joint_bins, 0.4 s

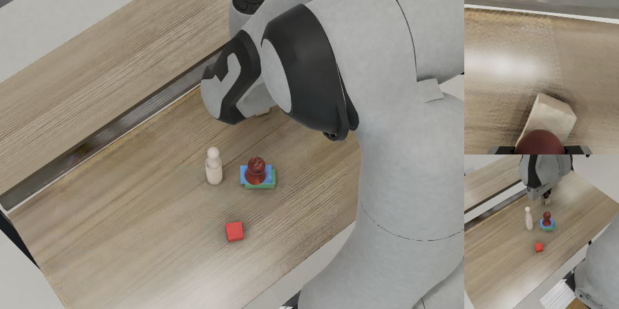R joints -16 24 -1 -144 -5 161 28, 416 -127 46, -10 0 -99, 9 -100 -1, 31. Camera 65 205 1067, 26 -20 -95, -61 -80 0

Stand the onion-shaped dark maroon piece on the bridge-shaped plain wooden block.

130 128 126 128 127 127 129 156
